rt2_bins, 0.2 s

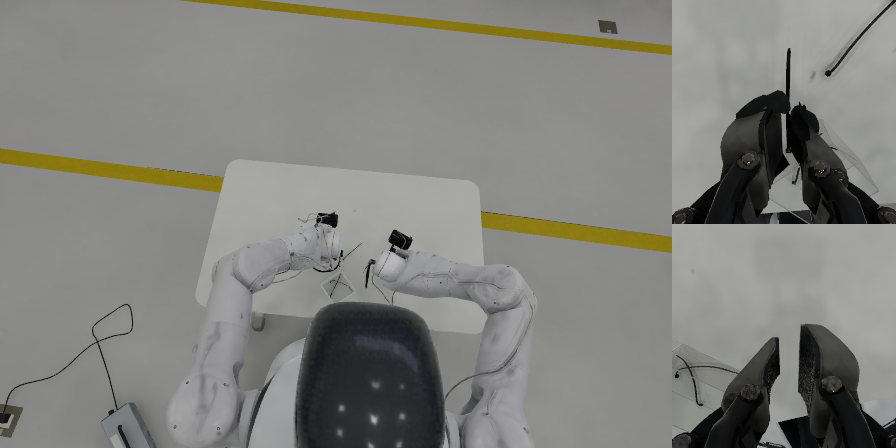R 461 -112 97, 31 -4 -95, -37 -93 -8, 12. L 510 79 68, 24 -7 -97, -1 -100 7, 1. Camera 26 37 1359, 42 3 -91, 10 -99 2

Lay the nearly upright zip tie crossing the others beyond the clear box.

0 124 138 127 130 129 128 229 143 135 119 126 119 132 255
